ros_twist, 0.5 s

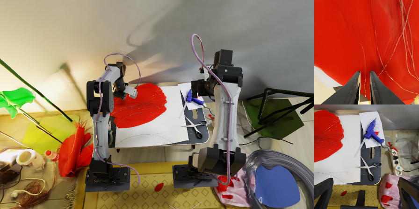R 270 -248 321, 47 3 -88, 3 -100 -1, 90. L 461 166 41, -2 0 -100, -98 21 2, 13. Camera -180 -35 902, 56 -1 -83, -4 -100 -2

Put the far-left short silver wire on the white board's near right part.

right_twist: {linear: {x: 0.000, y: 0.000, z: 0.000}, angular: {x: 0.00, y: 0.00, z: 0.00}}
right_gripper: {position: 0.090}
left_twist: {linear: {x: -0.002, y: 0.001, z: -0.016}, angular: {x: 0.00, y: 0.00, z: 0.00}}
left_gripper: {position: 0.013}
